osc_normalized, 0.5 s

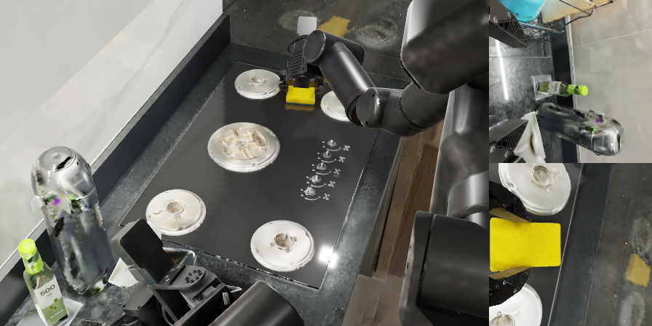R 418 -680 25, 13 -58 -80, -98 -22 0, 69. L 479 212 238, 80 -16 -58, -19 -98 0, 103. Camera 101 632 1019, 25 -68 -69, -94 -34 0

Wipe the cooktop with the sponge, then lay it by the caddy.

[-0.011, 0.185, 0.061, -0.002, 0.003, 0.005, -0.12, 0.000, 0.000, 0.000, 0.000, 0.000, 0.000, -1.00]
